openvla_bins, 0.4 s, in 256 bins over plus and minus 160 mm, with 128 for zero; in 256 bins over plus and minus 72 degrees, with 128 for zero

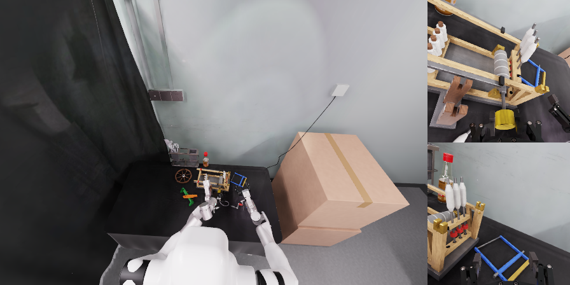R 208 325 1253, -24 -62 74, 93 -38 -1, 71. L 42 363 1222, 34 -17 92, 88 -30 -38, 28. Camera 1213, 3 -69 -73

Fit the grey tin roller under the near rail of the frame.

128 128 128 128 128 128 255 129 133 134 129 128 127 0
